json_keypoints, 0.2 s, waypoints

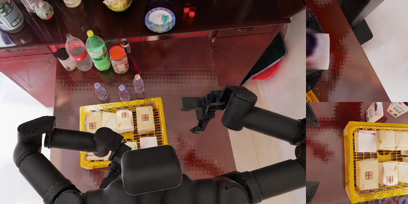R 312 -189 305, 0 34 -94, 100 0 0, 96. L 92 154 140, -31 19 -93, 51 86 0, 62. Camera 17 -20 1313, 37 -2 -93, -9 -100 -2
{"right": {"points": [311.3, -229.7, 418.3, 253.7, -188.8, 305.3, 369.5, -188.9, 305.6]}, "left": {"points": [128.9, 131.9, 252.4, 113.4, 189.4, 140.4, 71.2, 118.9, 140.3]}}

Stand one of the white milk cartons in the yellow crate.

{"right": {"points": [311.0, -228.8, 417.6, 253.9, -187.7, 304.6, 369.3, -188.3, 304.9]}, "left": {"points": [131.8, 131.9, 342.3, 116.0, 185.6, 229.7, 77.3, 121.0, 229.5]}}
